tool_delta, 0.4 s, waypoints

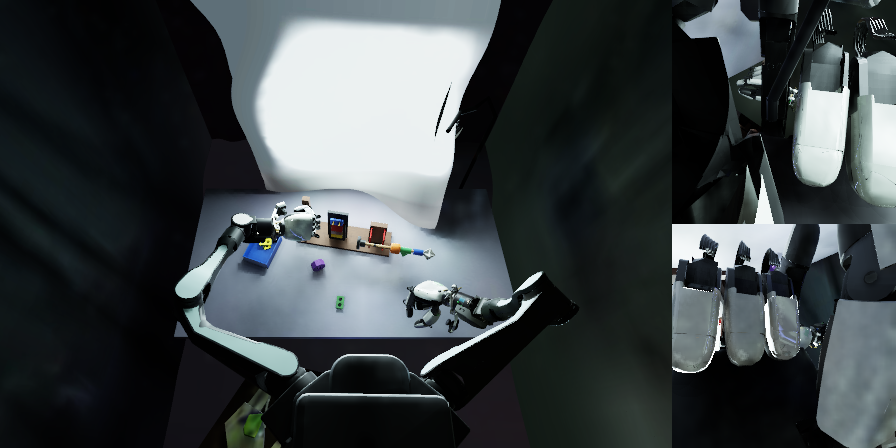R 247 1174 348, -76 40 -52, 48 -20 -86, 20, tips 43 100 72, 45 53 77, 22 79 11, 36 77 -2, 48 76 -19. L -108 1065 656, 12 83 55, 99 -6 -13, 25, tips 17 -99 82, 21 -47 81, 16 -73 18, 32 -72 8, 49 -71 -4. Camera 1248, 0 86 51, 100 0 0

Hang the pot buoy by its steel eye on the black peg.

R500500500500500500507t500499500i500501500 L509501506500500500485t500500500i500501500
